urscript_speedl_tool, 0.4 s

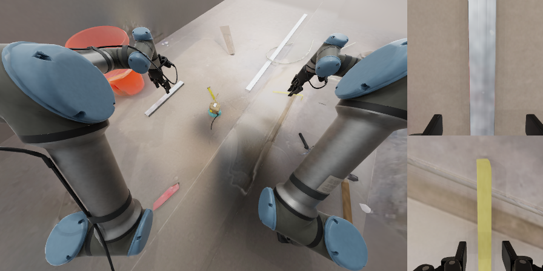R 586 602 607, 0 100 0, -23 0 -97, 42. L -273 577 607, 0 100 0, 82 0 -57, 87. Camera 650, -1 90 43, 100 1 0

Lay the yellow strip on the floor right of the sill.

speedl(in_tool([0.001, 0.001, 0.004, 0.00, 0.00, 0.00]), a=5) # right
rq_move(133) # right
speedl(in_tool([0.000, 0.000, 0.000, 0.00, 0.00, 0.00]), a=5) # left
rq_move(1) # left
